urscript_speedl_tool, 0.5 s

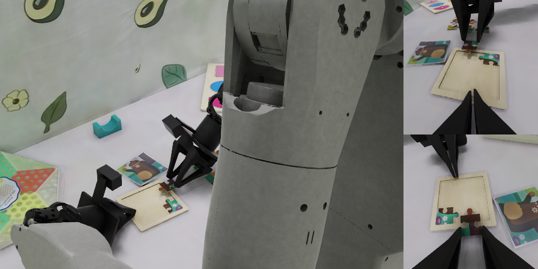R -53 794 898, -61 68 -41, -49 8 87, 28. L -140 806 807, 61 45 65, 73 1 -69, 3. Camera 823, 0 61 80, 100 0 0

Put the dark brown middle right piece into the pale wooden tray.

speedl(in_tool([0.003, -0.013, 0.012, 0.00, 0.00, 0.00]), a=5) # right
rq_move(186) # right
speedl(in_tool([0.000, 0.000, 0.000, 0.00, 0.00, 0.00]), a=5) # left
rq_move(244) # left
